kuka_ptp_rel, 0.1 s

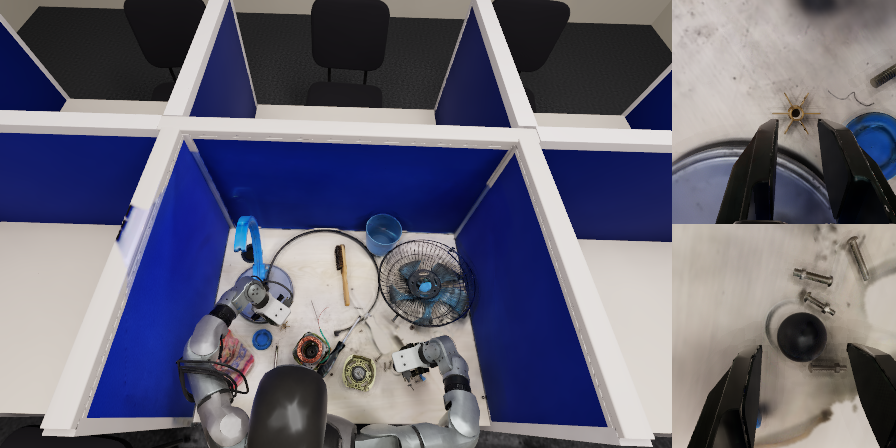R joints -29 -69 33 24 4 -32 74, 194 -248 29, -13 40 -91, 96 29 -1, 47. L joints -84 51 -90 39 -29 -23 -75, 285 119 59, -26 -40 -88, -85 52 2, 23. Camera 56 -48 1059, 49 2 -87, 7 -100 1

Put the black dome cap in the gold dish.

R: PTP_REL {A1 -0.04, A2 0.44, A3 0.17, A4 0.65, A5 -0.43, A6 -0.42, A7 -0.32}
R: GRIP(47.7)
L: GRIP(24.0)
